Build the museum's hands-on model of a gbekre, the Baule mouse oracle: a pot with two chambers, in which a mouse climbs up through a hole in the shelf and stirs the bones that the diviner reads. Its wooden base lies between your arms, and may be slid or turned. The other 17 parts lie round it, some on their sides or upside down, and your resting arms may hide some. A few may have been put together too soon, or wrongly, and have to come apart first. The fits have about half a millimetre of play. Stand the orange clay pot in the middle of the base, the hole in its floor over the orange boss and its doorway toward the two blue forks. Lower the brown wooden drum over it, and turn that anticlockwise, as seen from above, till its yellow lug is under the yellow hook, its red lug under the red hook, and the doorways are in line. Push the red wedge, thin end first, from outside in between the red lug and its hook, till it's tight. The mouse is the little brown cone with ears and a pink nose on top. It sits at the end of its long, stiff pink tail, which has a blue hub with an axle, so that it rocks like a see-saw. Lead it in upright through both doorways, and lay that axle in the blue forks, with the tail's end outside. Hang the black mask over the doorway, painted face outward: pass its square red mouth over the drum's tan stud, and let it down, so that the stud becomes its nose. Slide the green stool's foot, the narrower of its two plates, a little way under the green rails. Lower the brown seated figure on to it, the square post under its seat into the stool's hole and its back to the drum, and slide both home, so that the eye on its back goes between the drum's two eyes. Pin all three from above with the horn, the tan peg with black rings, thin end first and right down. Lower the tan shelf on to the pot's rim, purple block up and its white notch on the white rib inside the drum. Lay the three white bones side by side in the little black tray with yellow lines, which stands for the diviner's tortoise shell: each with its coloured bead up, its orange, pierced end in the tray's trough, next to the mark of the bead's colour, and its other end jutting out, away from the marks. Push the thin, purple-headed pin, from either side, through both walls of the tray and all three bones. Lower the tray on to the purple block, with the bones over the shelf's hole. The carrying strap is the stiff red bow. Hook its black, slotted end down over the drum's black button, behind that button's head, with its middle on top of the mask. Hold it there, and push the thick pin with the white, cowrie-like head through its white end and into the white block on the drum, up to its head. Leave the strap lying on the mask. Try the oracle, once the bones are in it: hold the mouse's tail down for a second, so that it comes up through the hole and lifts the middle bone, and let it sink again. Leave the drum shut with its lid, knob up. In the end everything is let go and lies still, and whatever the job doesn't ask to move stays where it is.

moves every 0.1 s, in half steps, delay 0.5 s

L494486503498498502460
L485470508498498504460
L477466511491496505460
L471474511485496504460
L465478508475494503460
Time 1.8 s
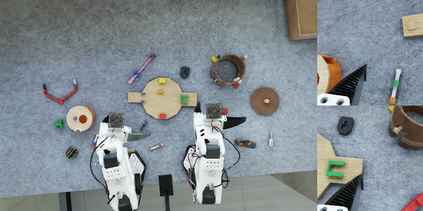C589 R529664253501575566600494505114 L464665244488579560597523488114

L459482503468494500461
L449484502464494498477
L443484501464494494490
L438484497465494490500
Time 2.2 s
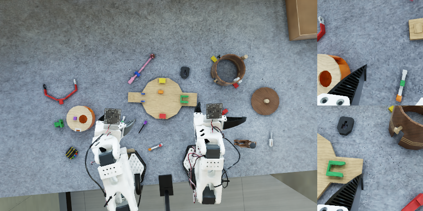C589 R529664253501575566600494505114 L461661245486584553597524489058

L432488492465494486500
L433496488468494482500
L438502483472494479500
L459520485482496484500
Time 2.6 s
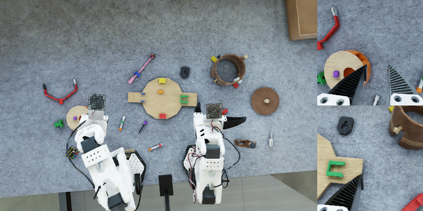C589 R529664253501575566600494505114 L451657245486594530597519488020

L481536490491498491500
L495522495496500498500
L498504500
L496496504
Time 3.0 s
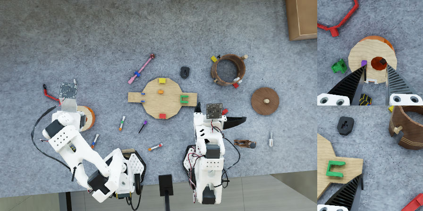C589 R529664253501575566600494505114 L439656243498600506599502489020

L496496502
L496498504
L496498504
L496498502
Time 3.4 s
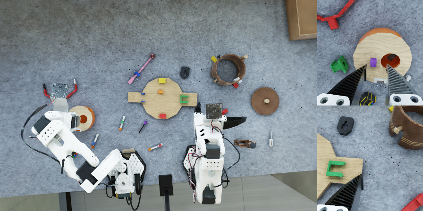C589 R529664253501575566600494505114 L437660241503600501599497490020

L496498502
L496498504
L496498504
L496498502
L496498502
L496498504
L496498504
L496498502
L494504501504502502500
L492508503
L494514501
L498520500
L504508502502500502500
L507496507505500505500
L503494506504502504480
L500496504502502502480
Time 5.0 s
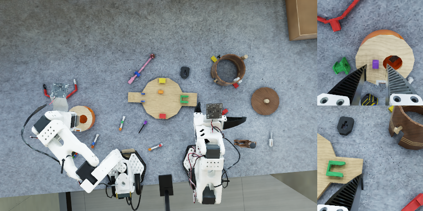C589 R529664253501575566600494505114 L436660242502600502599499490020

L498498502502502502491
L498498502502502502494
L498498504502502502494
L498498504502502502494
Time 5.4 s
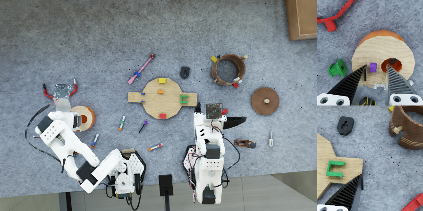C589 R529664253501575566600494505114 L437662242502600502600499490010

L498498502
L498498502
L498498504
L498498504
L498498502
L498498502
L498498504
L498498504
L498498502
L509472523502512502494
L521448547502524502494
L548466572502542502494
L575498583498556500494
L569542562496548498494
L552574540498532500494
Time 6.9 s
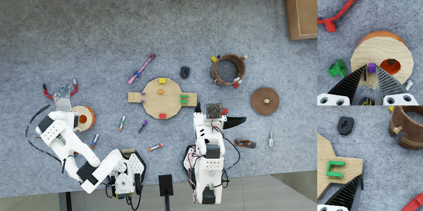C589 R529664253501575566600494505114 L438662242502600502599499489007

L526566517498516500494
L509540505
L500520504
L500514504
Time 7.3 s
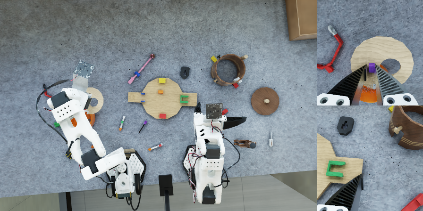C589 R529664253501575566600494505114 L450659257502600502590499456007

L498504504504500500494
L496498504
L496498504
hold
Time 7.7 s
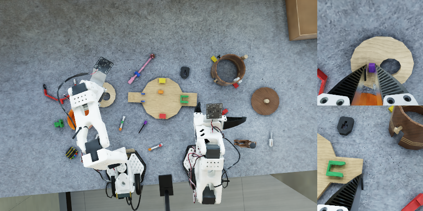C589 R529664253501575566600494505114 L453668259502600501587498450007

L498498504
L500498504
L500498504
hold
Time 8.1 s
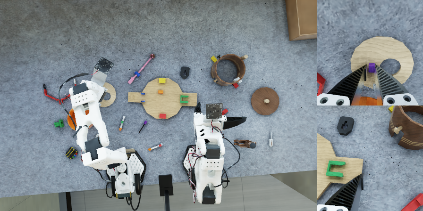C589 R529664253501575566600494505114 L453669259502600501587499450007

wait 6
R503484506499496494460 L500500500502500500514
R507470511499492488460 L500498500502500500510
R510468515490484479460 L496500498498500500507
R514472520483476474460 L493500495494500497500
R516478522471468468460 L492478485496498500500
R518484520466460468460 L489456471498494500500
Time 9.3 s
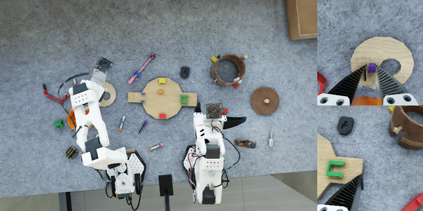C589 R529664253501575566600493506108 L453669260502600502587499450008

R523482525462450467475 L483446440500482500500
R525480529459444469488 L476450411496472498500
R529482532459440475500 L481474407498468498500
R529484532458436479500 L487494418502470500500
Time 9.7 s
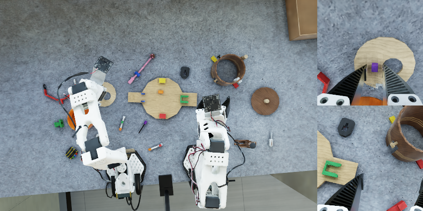C589 R531658256504581559595479523050 L452668260502600501587499450016

R529488530461436487500 L496520449500482500500
R531490528464440494500 L500536482498494500500
R527496523470448498500 L502522496498500498500
R526502521476452501500 L500504500500500500500
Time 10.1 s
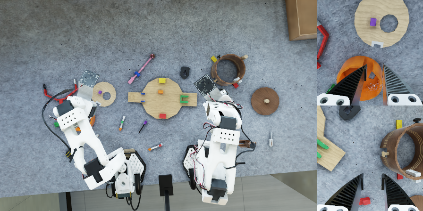C589 R537653262507594533566471569018 L448658245503600501594498467016

R517520510481468504500
R512534503488486503500
R502522500494494501500
R498504500
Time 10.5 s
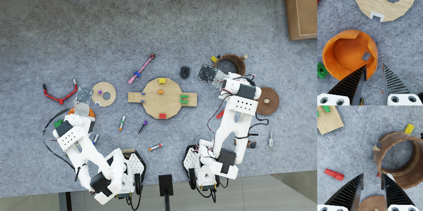C589 R542652267505599511530488595018 L448661239502600502596499474016

hold
hold
hold
hold
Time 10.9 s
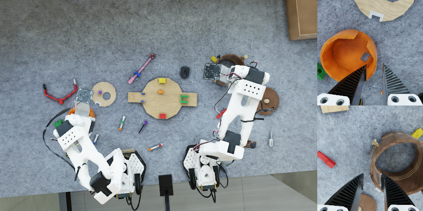C589 R544655270502600501511499599018 L448662239502600502596498474016

L500514496498500500500
L501528494498502498500
L501530492
L501526494
L508512499500502500500
L516500502502502502500
L510498503502500502484
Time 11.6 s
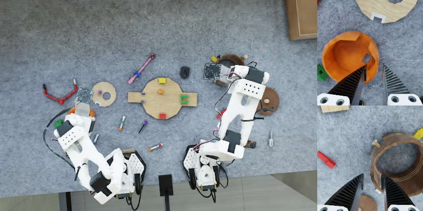C589 R544655269502600500510500599018 L447663239501600503596500473016

L504498500500500500484
L502500498498500500493
hold
hold
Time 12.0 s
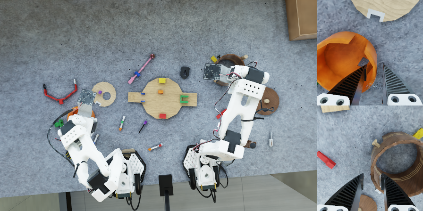C589 R544655269502600500510500599018 L448667238502600502596499473016

hold
L504476515502482500497
L505452529504466500497
L513458544504446500497
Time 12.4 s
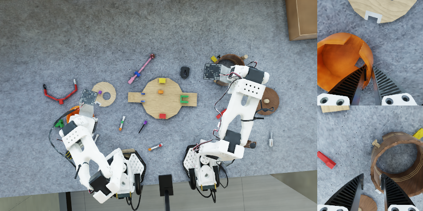C589 R544655269502600500510500599018 L448667238501600503596499473004

L523476547500430496497
L531486546497428494497
L535488546498428496497
L539490545498430496497
L543490543496430496497
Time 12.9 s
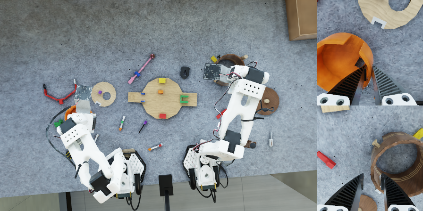C589 R544655269502600500510500599018 L450661244500600505600500500004

L547492542498432498497
L550494540498432498497
L556494535496432498497
L559494533496434498497
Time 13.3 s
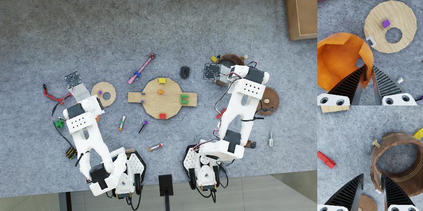C589 R544655269502600500510500599018 L455658252501600503588497547004

L563496530498434498497
L565498526498432498497
L570502520496432498497
L573504517496432500497
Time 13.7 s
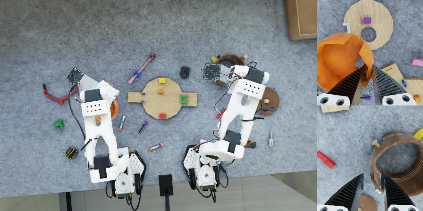C589 R544655269502600500510500599018 L466657262502600502544497590004

L570510508496438500497
L566516504498442500497
L540528501496466500497
L518536500496490502497
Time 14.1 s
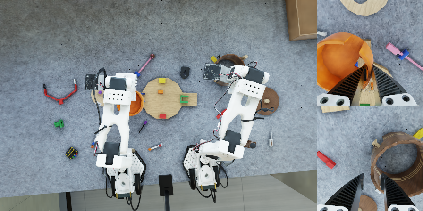C589 R544655269502600500510500599018 L479656268502600502493498600004

L506520503
L502502500500500500497
L500496500
hold
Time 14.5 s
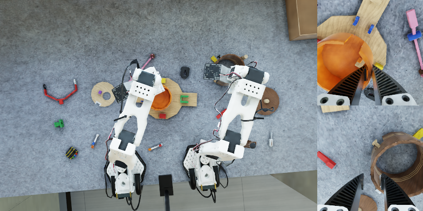C589 R544655269502600500510500599018 L490660269502600500455501589004

hold
hold
hold
hold
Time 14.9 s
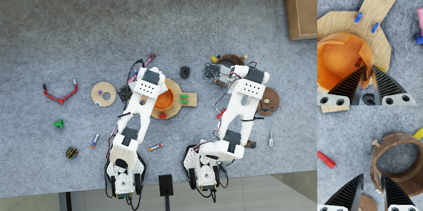C589 R544655269502600500510500599018 L491663269501600498453502588004

hold
hold
R496512500 L506506499
R492526501 L509512495
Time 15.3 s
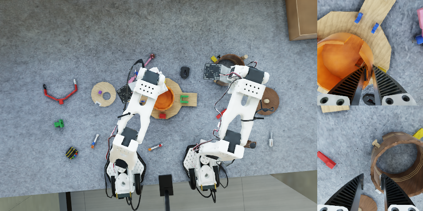C589 R544655269502600500510500599018 L491663269501600498453502588004

R492534499 L507518495
R494536499496500502500 L502520496498500502497
R498518504 L500512500
R497502510 L498502502500500500497
R499494510502498500482
R502498502502498500482
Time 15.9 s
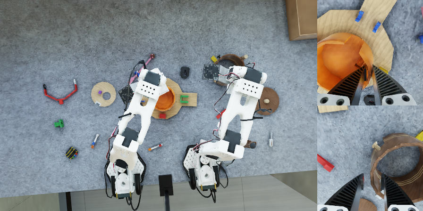C589 R544660269502600499510500599018 L491664268501600499454502589004

R500500498500500500492
hold
hold
hold
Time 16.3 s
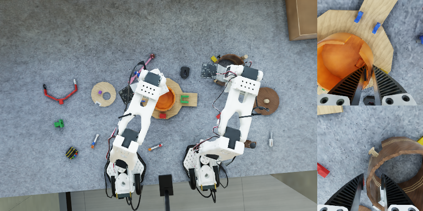C589 R544661271501600499511501599008 L491665269502600499454501589004

R498490502 L495504505
R496480504 L491506509
R498486502 L496504504
R502496502 L498500500
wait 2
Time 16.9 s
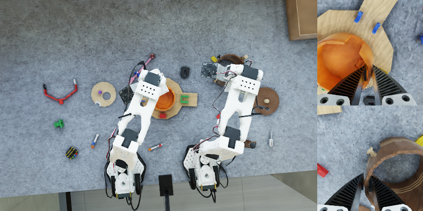C589 R544661270501600498511502599003 L491665269502600499453501588004

hold
hold
L498502502500498500514
L500502500500498500507
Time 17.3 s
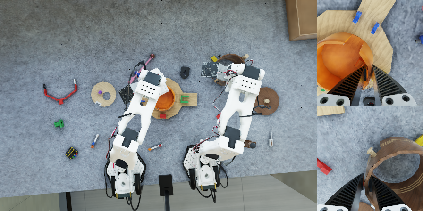C589 R544659271501600498510502599003 L491665269502600499454501589004

L500500500500500500505
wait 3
L504496498
L510492497502502498500
R471478507504514498497 L507476493
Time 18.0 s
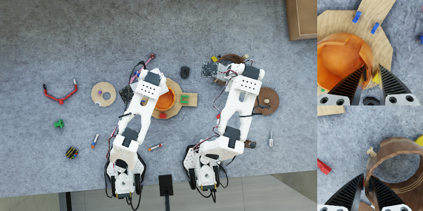C589 R544659271501600498510502599003 L491665269502600499454501589011

R442456511508530497497 L501460490498502502500
R413454506508540497497 L473448493506518499500
R403464499510548499497 L442452495517532496500
R401472488510548501497 L420460481522542501500
R404474481512550503497 L417464472530554505500
R409476471511550507497 L418468462531556514500
R410480463509550509497 L419472454532556522500
R414480458507550511497 L428478447531554530500
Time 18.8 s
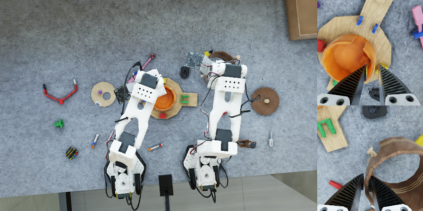C589 R531654271502600500536500593003 L488658268503600502463499593011

R417482452505550513497 L434482444528552537500
R430494447497548508497 L447490439519548543500
R438504446494546503497 L455496438511544546500
R465516470491526495497 L471502458510530535500
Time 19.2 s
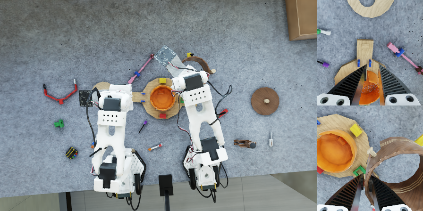C589 R508649266499600508573496568003 L469650260502597524510476596011

R485524492489506491497 L482506480509514523500
R498514502493502493497 L493504493505506511500
R502502502 L500498498
hold
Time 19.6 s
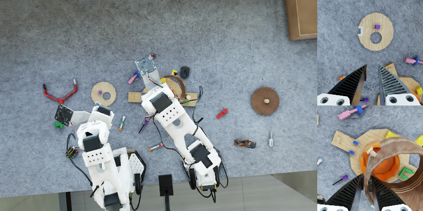C589 R494648257496600508592501540003 L459647250489591541548469582011

hold
hold
hold
hold
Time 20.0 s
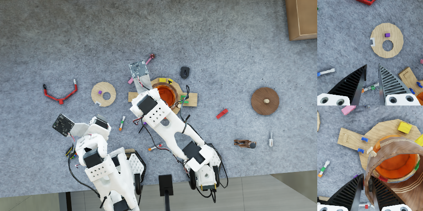C589 R491651254501600501594499534003 L456648246481587546561473575011

hold
R502498504502502502497
R503498506504506504497
R503498506504504502497
R500500502500500500497
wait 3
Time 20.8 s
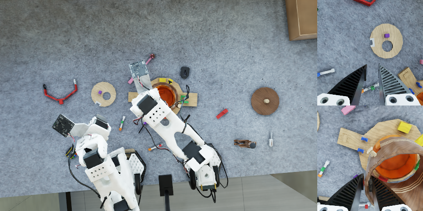C589 R491651254501600501594499533004 L455648246481586547561473575011

hold
R498510498496498498497
R496520496495496493497
R498522496495498495497
R500518498
R500518498
R500520498
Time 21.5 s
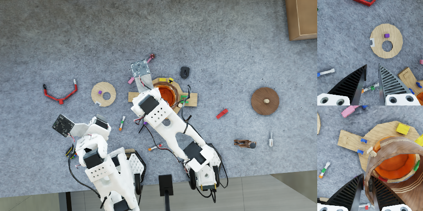C589 R491651255500600502595499533004 L455648246481586547561473575011

R500520498500500500497
R500520498
R500516498
R498516500502500502497
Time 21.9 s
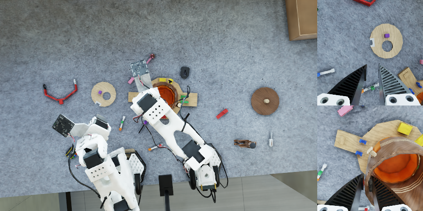C589 R491654255502600500594498533004 L455648246481586547561473575011

R500510500
R502502500
hold
hold
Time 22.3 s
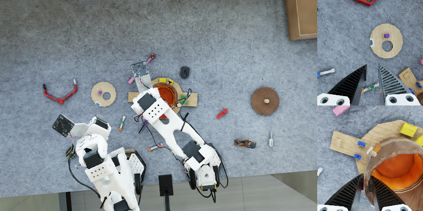C589 R491659255502600500594498533004 L455648246481586547561473575011

hold
hold
R500502496498488500497
R499502492498476498497
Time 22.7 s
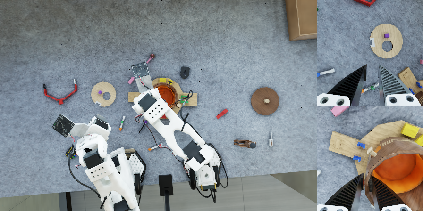C589 R491660255501600501594498533004 L455648246481586547561473575011

R503502490498458500497
R505502489498446500497
R505502489498450498497
R505500491498458500497
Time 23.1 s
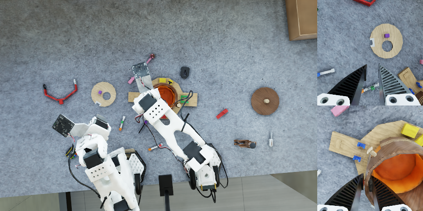C589 R491660255501600501594499535004 L455648246481586547561473575011

R503500494500478500497
R502502498498498498497
hold
hold
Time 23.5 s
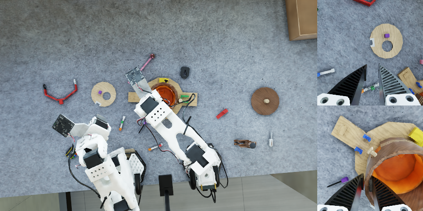C589 R492660253501600501580498560004 L455648246481586547561473575011

hold
hold
R500500498500498500514
R500500500500498500507
